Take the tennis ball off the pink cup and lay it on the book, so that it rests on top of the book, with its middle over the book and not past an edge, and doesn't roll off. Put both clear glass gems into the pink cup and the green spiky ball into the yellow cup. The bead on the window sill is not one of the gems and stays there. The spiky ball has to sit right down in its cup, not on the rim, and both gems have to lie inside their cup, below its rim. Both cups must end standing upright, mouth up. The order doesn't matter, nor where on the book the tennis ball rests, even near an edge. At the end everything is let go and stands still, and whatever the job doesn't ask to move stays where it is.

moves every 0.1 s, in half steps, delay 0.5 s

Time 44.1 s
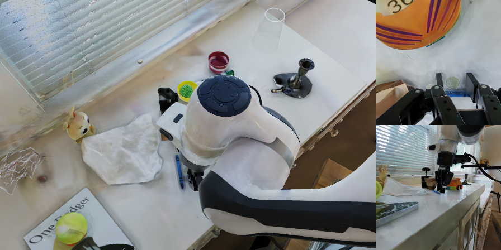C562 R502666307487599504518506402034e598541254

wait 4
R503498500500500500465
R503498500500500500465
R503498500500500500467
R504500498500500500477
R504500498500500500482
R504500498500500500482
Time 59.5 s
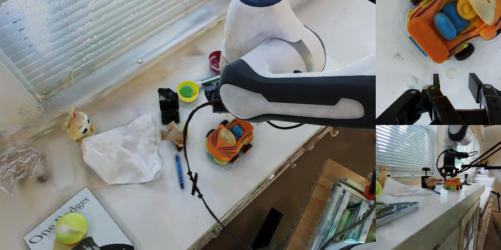C562 R528661346500600500400500498042e595541262

R500518497
R500514497
R501514496
R501512496
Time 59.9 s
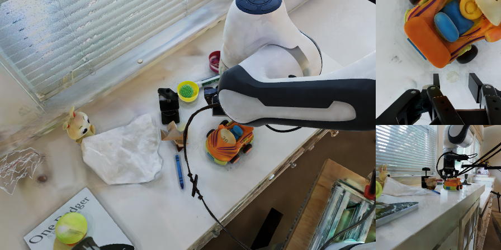C562 R528663346501600501400501498042e594541263

R501512496
R501512496
R501512496
R501512496
R500512497
R498510496
R497506497
R497502497
hold
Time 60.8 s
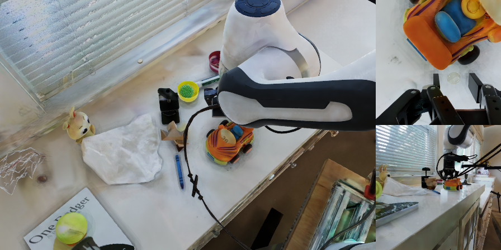C562 R528665346501600501400501498042e593542264

hold
hold
hold
hold
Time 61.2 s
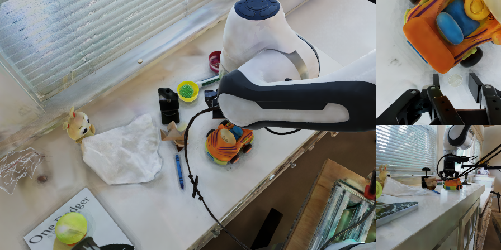C562 R529666346501600500400501498042e593542264

hold
hold
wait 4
R500500500500500500460
R500500500500500500460
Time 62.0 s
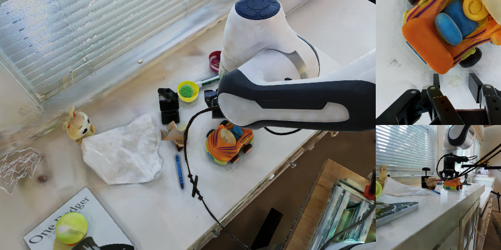C562 R528666346501600500400501499042e593542264

R500500500500500500460
R500500500500500500469
R500500500500500500478
R500500500500498500482
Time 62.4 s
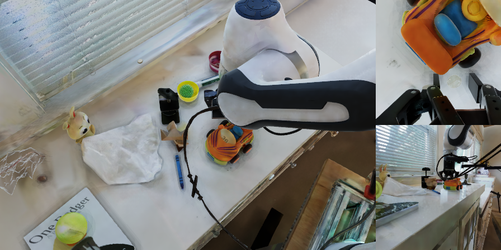C562 R528666346501600500400501499040e593542264

R500500500500498500482
R500500500500498500482
hold
hold
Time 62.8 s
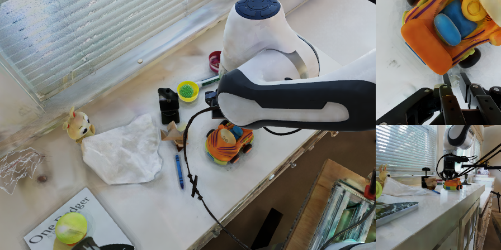C562 R528666346500600500400500499018e593542264

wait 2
R499480504
R500458508
R495440544
R493426575
R494420622
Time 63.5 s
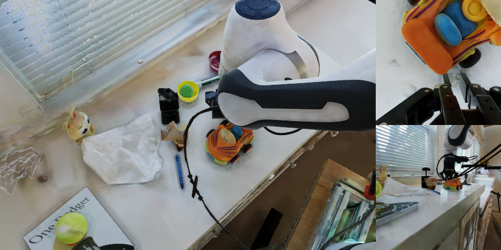C562 R528666346500600500400500499018e593542264

R494424657
R491442673494502495490
R486458678493502493490
R485484652494502492490
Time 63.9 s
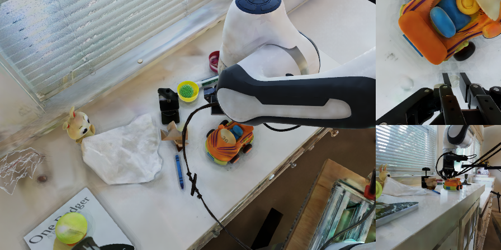C562 R527662348499600501400499498018e593542264

R486500625494500492490
R491506581494500492490
R496504545493500493490
R501498523494500495490
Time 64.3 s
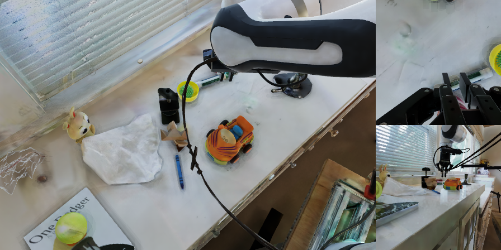C562 R526651365497600503400497498018e589543269

R506492511494500495490
R509490505496502496490
R510490504496502496490
R511492502496502496490
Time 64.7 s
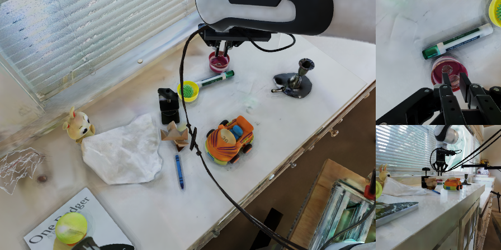C562 R523650385498600502400498499018e579548281

R511492502496502496490
R511492502496502496490
R511492502496502496490
R511492502496502496490
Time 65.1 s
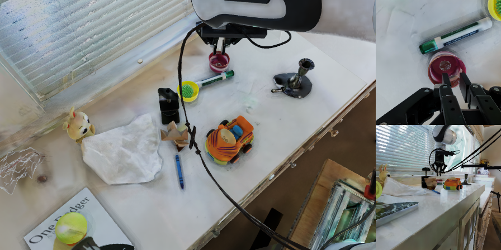C562 R522650387498600502400498498018e577549283

R510494504
R507498504
R504502504
R501504501
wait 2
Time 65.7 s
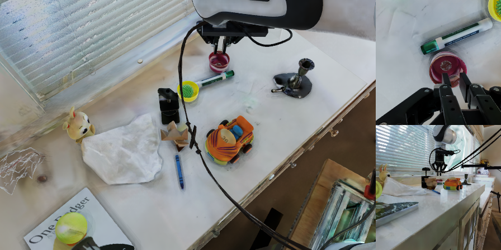C562 R523649386499600501400499498018e577549283

hold
hold
R501516499
R501528499
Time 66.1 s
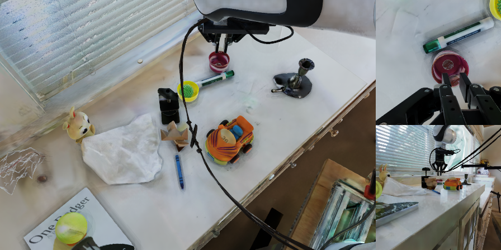C562 R524649387500600500400500499018e576550283

R501536499
R500534497
R499532499
R497528500
R496526502
R497526500
R496526499504500504490
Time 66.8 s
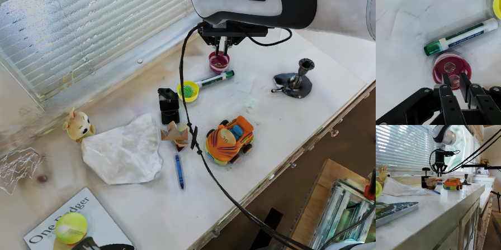C562 R524652386501600499400501499018e576550284

R497524497503500506490
R496520499503500506490
R496514499503500506490
R496510499506500505490
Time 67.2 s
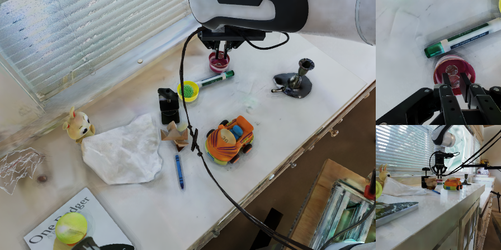C562 R524655387502600498400502499018e574551285

R496508499506498505490
R496506499506498505490
R497506497503498506490
R497506497503500506490
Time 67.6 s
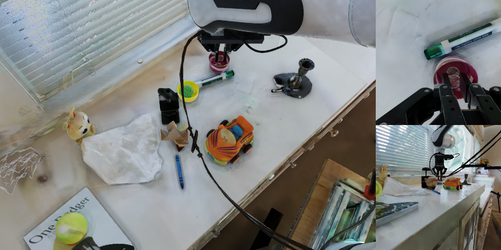C562 R524657387503600498400503499018e574552286

R497506497503500506490
R497506497503500506490
R497506497503500506490
R497506497503500506490
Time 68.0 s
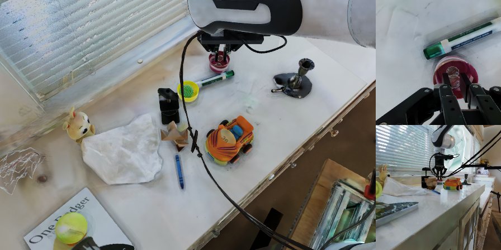C562 R524658387502600498400502499018e573552286

R498506496
R500504494
R500500494
R500496494
R500494494
R500494494
R500494494
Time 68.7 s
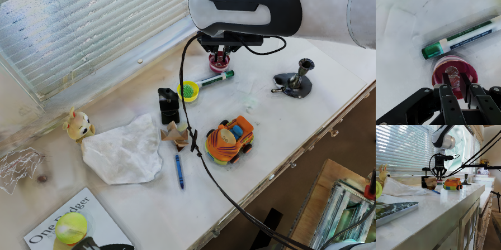C562 R524659387501600499400501500018e574552286

R500494494
R500494494
R500494494
R500496494
R498498496
hold
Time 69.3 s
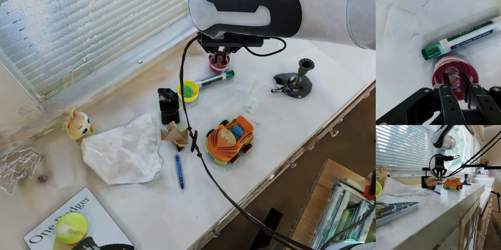C562 R524659387501600499400501500018e574552286

hold
hold
R499500499500498500514
R499498499500500500505
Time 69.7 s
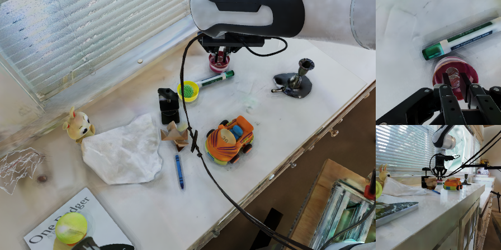C562 R524658387500600499400500499018e574552285

R500498500500500500505
hold
hold
hold
hold
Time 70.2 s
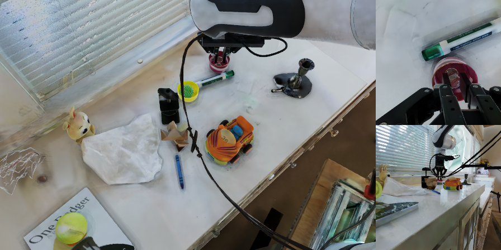C562 R524659387500600499400500499021e574551285

hold
hold
hold
hold
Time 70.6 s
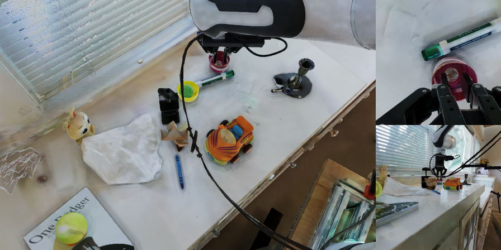C562 R524658387500600499400500499022e574551285

R501474499
R501446499
R501408499501500499540
R503380497500500497540
R506380497498500496540
R508392500498500493540
R511432502498502490540
R513468507498502490537
R513494509500502489528
